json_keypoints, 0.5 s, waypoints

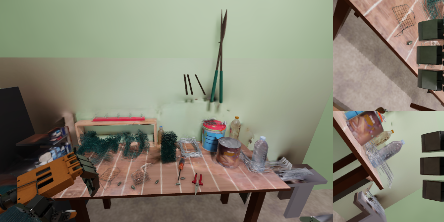R 358 -428 111, 93 1 -37, -2 100 -2, 64, tips -133 -46 137, -165 -120 133, -143 -149 130, -118 -175 118. L 421 329 170, 1 0 -100, 100 1 1, 61, tips -133 55 133, -154 125 130, -130 153 129, -103 176 117. Base. Head 0 19. Camera 69 2 648, 95 0 -32, 0 -100 0
{"right": {"points": [246.0, -429.2, 155.2, 358.4, -470.4, 112.2, 356.9, -386.3, 110.1], "thumb": [-132.6, -46.4, 136.6], "index": [-164.6, -119.6, 132.7], "middle": [-142.5, -149.4, 130.5], "ring": [-118.3, -174.8, 117.8]}, "left": {"points": [419.2, 329.8, 290.1, 461.1, 329.9, 170.6, 380.1, 329.0, 169.6], "thumb": [-133.1, 54.7, 132.9], "index": [-153.8, 125.2, 129.6], "middle": [-129.5, 152.9, 128.7], "ring": [-102.5, 175.6, 117.5]}, "base": [0.0, 0.0, 0.000], "head": [0.000, 0.330]}

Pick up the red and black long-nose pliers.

{"right": {"points": [246.3, -429.7, 155.8, 358.6, -470.7, 112.8, 357.2, -387.0, 110.8], "thumb": [-132.7, -46.2, 136.7], "index": [-164.7, -119.7, 132.7], "middle": [-142.0, -149.0, 130.6], "ring": [-118.1, -174.6, 117.9]}, "left": {"points": [419.4, 330.3, 289.5, 461.6, 329.5, 170.2, 381.1, 329.2, 168.9], "thumb": [-133.5, 54.5, 132.9], "index": [-153.3, 124.8, 129.8], "middle": [-130.1, 153.4, 128.6], "ring": [-102.0, 175.0, 117.6]}, "base": [24.1, 2.3, 0.000]}
